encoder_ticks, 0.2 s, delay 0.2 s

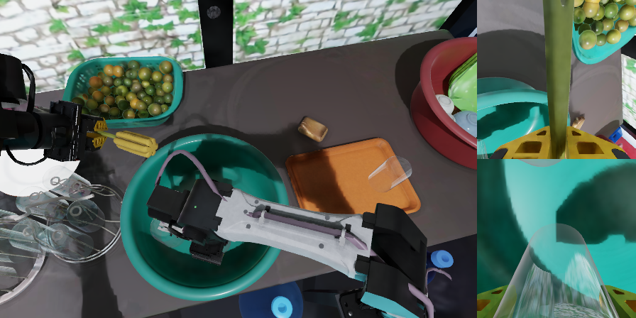R joints 58 120 101 -70 0 -4, 214 35 81, 0 1 -100, 89 -47 0, 59. L joints -4 106 108 -65 22 -71, 433 216 241, 41 -39 -83, 76 -36 54, 6. Camera 103 9 700, 42 -9 -90, -21 -98 0
2710,3417,3193,1251,2052,2003,59,2000,3249,3274,1311,2293,1238,6

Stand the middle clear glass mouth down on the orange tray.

2694,3250,3142,1302,2048,1995,48,2000,3249,3274,1311,2293,1238,0
